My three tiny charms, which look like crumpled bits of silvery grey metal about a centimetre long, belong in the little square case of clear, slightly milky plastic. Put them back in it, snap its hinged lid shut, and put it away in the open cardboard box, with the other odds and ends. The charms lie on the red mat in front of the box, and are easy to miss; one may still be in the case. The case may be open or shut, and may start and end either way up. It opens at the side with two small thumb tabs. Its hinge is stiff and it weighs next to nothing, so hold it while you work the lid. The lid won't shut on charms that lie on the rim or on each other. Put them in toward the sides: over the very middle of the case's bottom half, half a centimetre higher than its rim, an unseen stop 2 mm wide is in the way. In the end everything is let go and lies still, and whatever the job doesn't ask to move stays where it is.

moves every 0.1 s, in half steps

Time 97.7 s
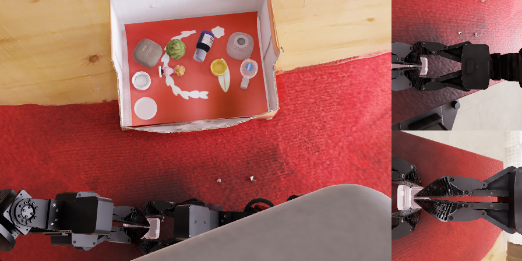C576 R471728264419559503504499600035e590657217 L476718264566575497496500400000e394636196

L454474502
L456478502
L472490502
L484502501
L492506497
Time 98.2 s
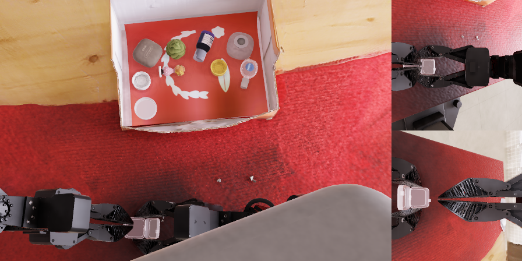C576 R471728264419559503504499600035e590657217 L471713264566575498496501400000e390631195

L492506499
L492506501
L490506499
L492504499
L496502500
L498502502
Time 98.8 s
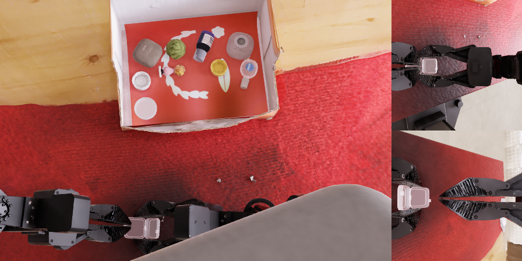C576 R471728264419559503504499600035e590657217 L470714264565576497496500400000e390631195

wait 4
R507482511
R516464521
R526460542
R532464553
R539478562 L509510507500502502514
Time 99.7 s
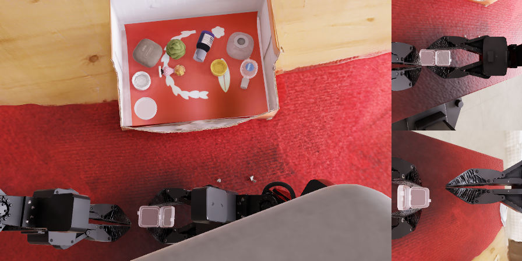C576 R478724270420560502503501600035e595655219 L470714264564577497495500400001e391631195

R535482561 L517518514500504504508
R520488542 L517510510500504502505
R517494536 L515510509500504502505
R517496534 L513514511500504504506
R521500538 L517512512500504504505
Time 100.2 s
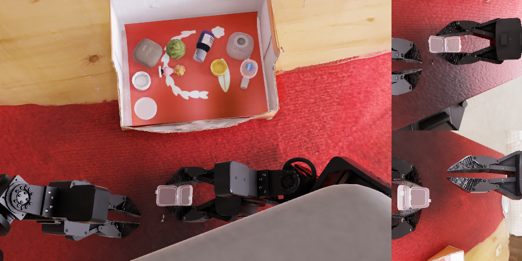C576 R486725278420560503503500600035e597654222 L473718267561579495491500400010e394637199

R512494529 L513508509
R504496522 L509506507502504502508
R502500520 L506506505502504502508
R502502518 L508504505500502502506
R499496516 L506504503500502502500
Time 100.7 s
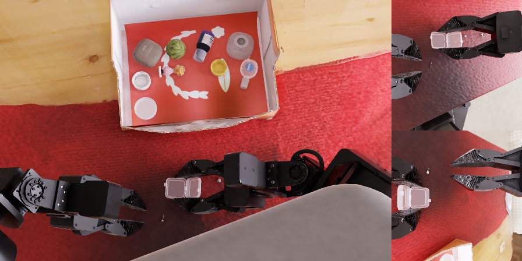C576 R489728281420560503504500600035e598654224 L475720268559580493489500401018e396639202

R497494516 L506504503500504502500
R493492513 L502502502
R493494511 L504502504500502502505
R493496511 L504504502500502502505
R495498512 L508504503500504502500
